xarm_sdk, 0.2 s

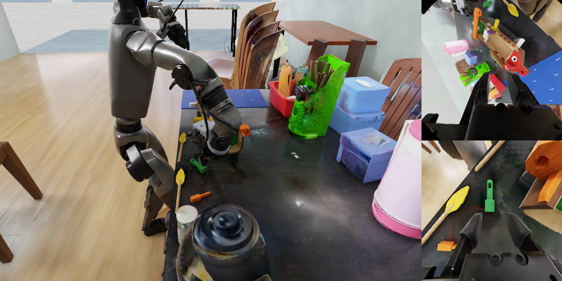R 115 -303 47, -14 49 -86, 95 31 2, 40. L 193 99 274, 26 -66 -70, -15 69 -71, 28. Camera -124 -886 519, 33 78 -54, 92 -39 0
right.set_servo_cartesian([114.6, -303.2, 46.6, 178.6, -30.4, 108.7])
right.set_gripper_position(413)
left.set_servo_cartesian([192.5, 99.3, 273.7, -134.6, 4.3, -162.9])
left.set_gripper_position(294)

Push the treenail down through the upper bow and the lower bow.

right.set_servo_cartesian([106.9, -307.1, 36.0, 180.9, -29.0, 106.6])
right.set_gripper_position(420)
left.set_servo_cartesian([192.5, 99.3, 273.6, -134.7, 4.3, -162.9])
left.set_gripper_position(292)
